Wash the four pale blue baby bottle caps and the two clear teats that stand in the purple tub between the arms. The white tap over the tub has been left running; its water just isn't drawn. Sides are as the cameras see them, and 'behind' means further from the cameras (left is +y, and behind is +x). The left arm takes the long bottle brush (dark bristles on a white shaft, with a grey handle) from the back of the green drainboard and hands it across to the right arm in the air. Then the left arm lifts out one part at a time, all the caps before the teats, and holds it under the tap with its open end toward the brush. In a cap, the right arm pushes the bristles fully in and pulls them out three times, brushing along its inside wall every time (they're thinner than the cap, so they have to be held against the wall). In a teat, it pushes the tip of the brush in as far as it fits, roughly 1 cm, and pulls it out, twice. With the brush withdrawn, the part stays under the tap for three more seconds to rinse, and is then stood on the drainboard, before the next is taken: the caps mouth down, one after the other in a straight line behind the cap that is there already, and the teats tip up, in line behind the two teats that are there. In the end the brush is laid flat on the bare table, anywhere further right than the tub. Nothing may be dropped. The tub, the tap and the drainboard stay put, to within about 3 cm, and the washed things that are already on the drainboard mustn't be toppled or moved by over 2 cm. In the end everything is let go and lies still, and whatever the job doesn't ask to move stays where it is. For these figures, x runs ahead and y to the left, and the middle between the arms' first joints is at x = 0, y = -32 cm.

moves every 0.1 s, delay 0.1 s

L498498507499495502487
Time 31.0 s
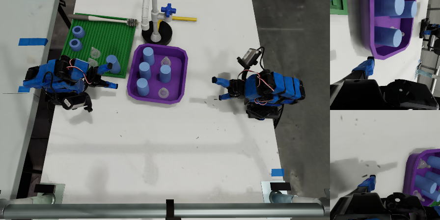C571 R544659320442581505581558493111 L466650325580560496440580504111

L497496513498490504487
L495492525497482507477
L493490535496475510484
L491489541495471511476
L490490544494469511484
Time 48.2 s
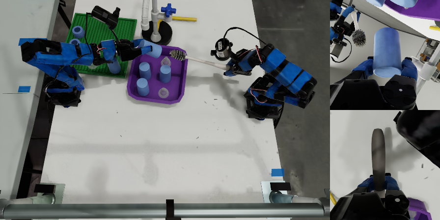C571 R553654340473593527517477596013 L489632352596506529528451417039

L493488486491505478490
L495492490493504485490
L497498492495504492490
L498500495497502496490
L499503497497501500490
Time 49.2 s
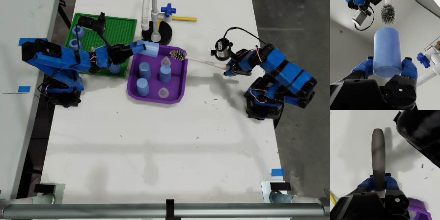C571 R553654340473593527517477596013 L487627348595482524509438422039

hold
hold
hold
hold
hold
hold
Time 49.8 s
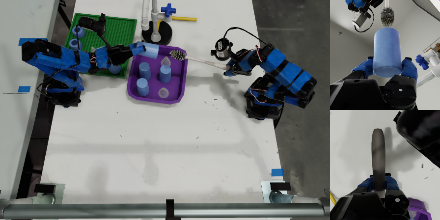C571 R553654340473593527517477596013 L487627348596483524509438422039

hold
R491496500500497501490
R483492500499495501490
R479493500498495500490
R477494501498496501490
R471494505498496500490
R465492510498496500490
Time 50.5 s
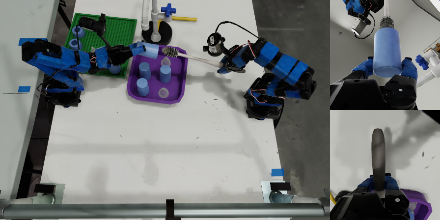C571 R544651342471593523516481597013 L487627348596483524509438422039

R465493510497497499490
R466493510497499499490
R474495506497500499490
R479495503
R496499504501501501490
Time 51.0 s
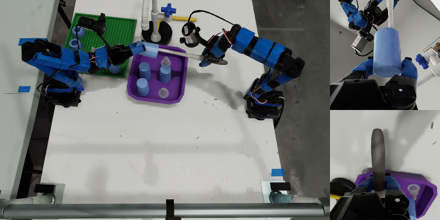C571 R529648345473595517510485598013 L486627348595483524509438422039

R510501505503501502490
R524505504504501502490
R533506504505502501490
R536508497504503500490
R535508491503503499490
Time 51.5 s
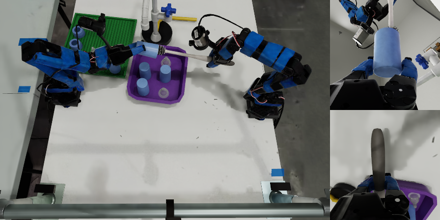C571 R539651345473594521511481598013 L486627348595483524509438422039

R526506491
R518503491
R499498495501499502490
R482493501500499504490
R471492506499498502490
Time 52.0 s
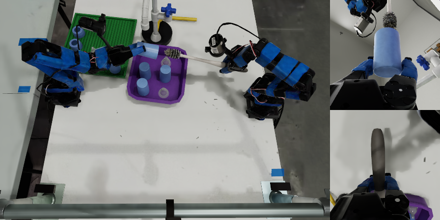C571 R548652342473593524516480597013 L487627347596483523508438422039

R464492510498496501490
R464493508497497499490
R460489506498496501490 L502499497
R461485504502494505490 L503502495
R468488501502495505490 L503505496500502503490
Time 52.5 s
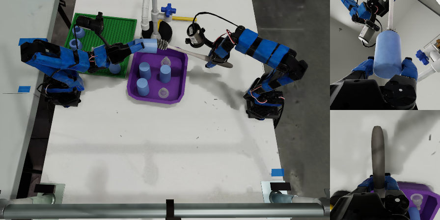C571 R535650346478596516514487598012 L486625349595479525508438422039

R493497502502499503490 L501505499
R508498504504500504490 L500502499
R520500503506499504490
R530502504507501503490
R533504497506502502490
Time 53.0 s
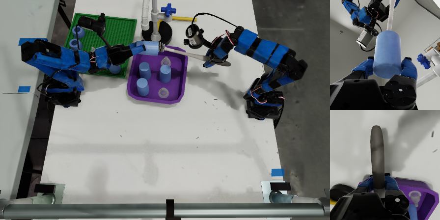C571 R537651346476595518512484598012 L487627348595482524508438422038

R534506491504501501490
R525504490503500501490
R518504490
R498499495500499502490
R482494500500498503490
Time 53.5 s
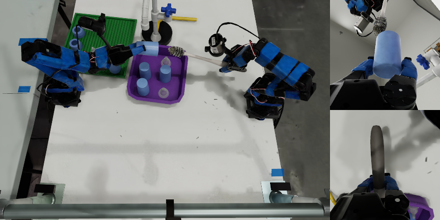C571 R549653342474593525515479597012 L487627348596483524508438422038

R471491506498497502490
R465492510498497501490
R464493508497497499490
R466494504496496497490
R473497500497496498490
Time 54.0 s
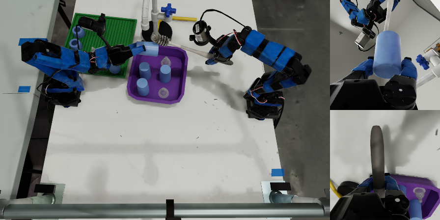C571 R533647348471593522516482597012 L486627348596483524508438422038

R480499498498497499490
R497501498500497499490
R510504500502497500490
R524508499503499499490
R533509499504500499490
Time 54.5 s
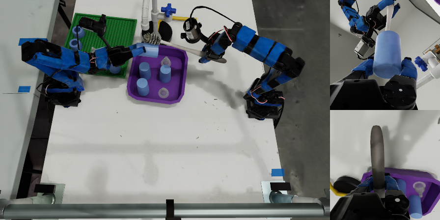C571 R532648348471593521514483597012 L486628347596485524509438422038

R536510493503500498490
R536510488502500498490
R529507489503500500490
R523505491504501501490
R516504493
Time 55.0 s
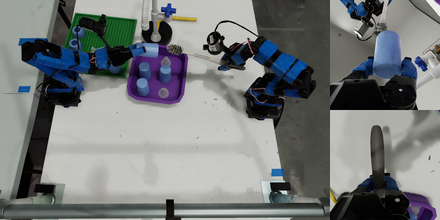C571 R549653344474593525515478596012 L486628347596485524509438422038

R511502496
R506501498
R502501500
hold
hold
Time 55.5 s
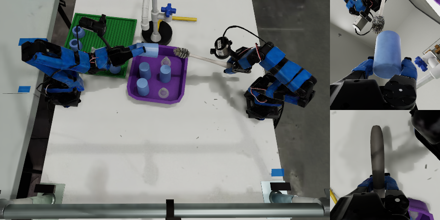C571 R553654342474593528516476596012 L486628347596485524509438422038

hold
hold
hold
hold
hold
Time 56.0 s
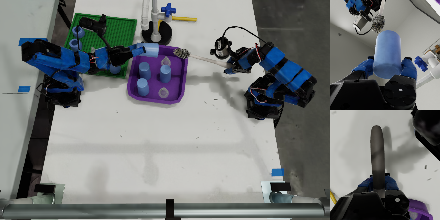C571 R553654342474593527515476596012 L486628347596485524509438422038

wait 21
L498501505502498503490
L496503510504495506490
L493509512505493514490
L489514515505492520490
L486512517506491522490
L485512520506491525490
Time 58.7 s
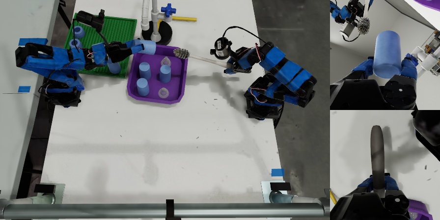C571 R553654342474593527515476596011 L484631352595503531528447420038

L483514520505492527490
L481514518503493528490
L478519517500494531490
L476521517498496533490
L474521516496497533490
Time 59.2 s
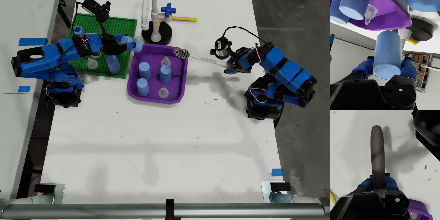C571 R553654342474593527515476596011 L474640361577549542558476422038

L473521515493498532490
L475520511492499528490
L478521506491500524490
L484521501492500516490
L490521498495500509490
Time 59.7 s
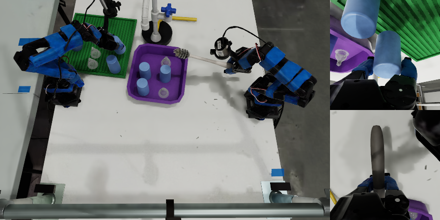C571 R553654342474593527515476596011 L462651367542584534565499424038

L494519498497501505490
L495518499498500504490
L496514499
L496512498498500502490
L497508498498500502515
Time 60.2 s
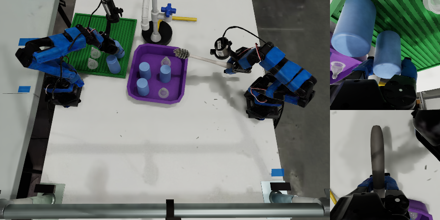C571 R553654342474593527515476596011 L462656367540585534564500423038

L497505499498500502515
L497504499499500502513
L497505499
L497504499
L496504498498500502500
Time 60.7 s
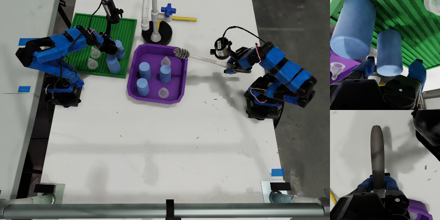C571 R553654342474593527515476596011 L462657367540585534564500423052

L498503499
L498502499
hold
hold
hold
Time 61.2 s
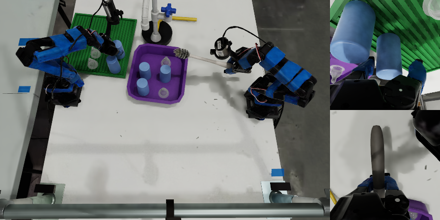C571 R553654342474593527515476596011 L461658366539586533565500424052

hold
L504498505501500499500
L509496508501500498500
L509496508
L508497508
L505498505501500499460
